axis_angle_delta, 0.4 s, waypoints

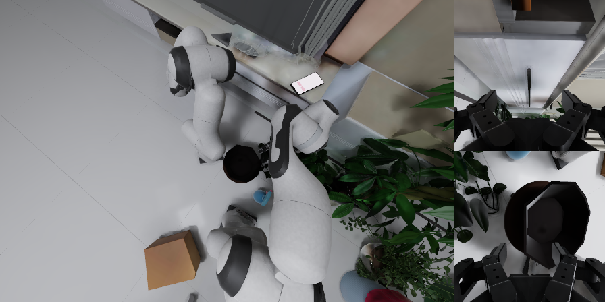R 281 97 143, -43 -5 -90, -88 -17 44, 60. L 236 623 103, 96 -27 -2, 3 2 100, 85. Camera 33 -1 825, 9 22 -97, 94 -33 1

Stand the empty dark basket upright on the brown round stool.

right position: 0.2 -0.6 0.2; rotation: -1.00 -0.03 0.06 2.5; gripper: 8.5
left position: 0.0 0.0 0.0; gripper: 8.5
